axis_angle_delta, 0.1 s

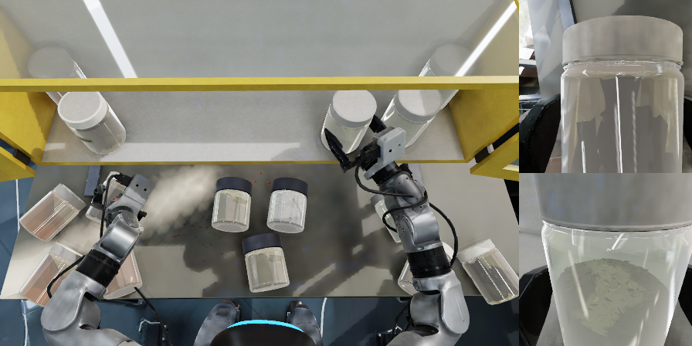R 453 -135 252, 82 56 7, 57 -82 0, 79. L 355 364 42, 62 47 -63, -20 -68 -71, 79. Camera 90 7 805, 41 3 -91, 6 -100 0

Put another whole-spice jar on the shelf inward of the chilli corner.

right rotation: -0.07 -0.55 0.83 0.1; gripper: 5.0
left position: 0.0 -0.1 0.2; gripper: 5.0
